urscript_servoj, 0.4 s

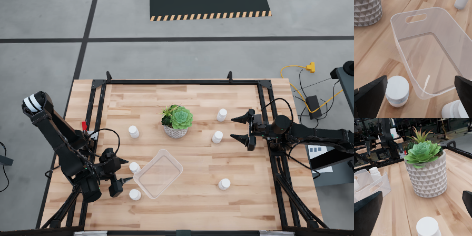R joints -7 9 1 -2 2 13, 36 -220 165, 16 98 -14, 96 -18 -22, 80. L joints -55 73 42 -40 -45 -73, -142 227 140, 21 -75 -63, -93 -36 12, 69. Camera -324 28 1060, 41 0 -91, 0 -100 0
servoj([-0.1252, 0.1601, 0.0215, -0.0305, 0.0269, 0.2258]) # right
rq_move(0) # right
servoj([-0.9635, 1.2694, 0.7354, -0.6900, -0.7797, -1.2749]) # left
rq_move(36) # left

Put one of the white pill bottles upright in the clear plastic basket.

servoj([-0.9925, 1.7413, 1.2272, -1.0142, -0.4761, -1.5221]) # left
rq_move(37) # left
